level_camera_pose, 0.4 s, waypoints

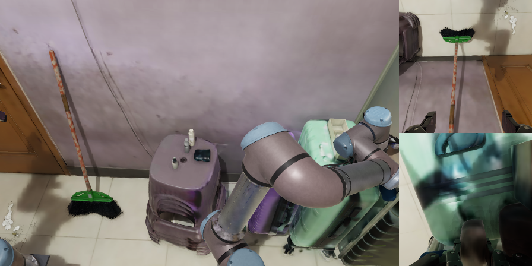R 673 1021 657, 33 94 -9, 27 0 96, 34. L -691 764 705, 4 85 52, -100 0 7, 88. Camera 1717, 0 77 64, 100 0 0
R668755414533594491527500596034 L327691426504585552400500507088

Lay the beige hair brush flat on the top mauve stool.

R668746414533594491527500596000
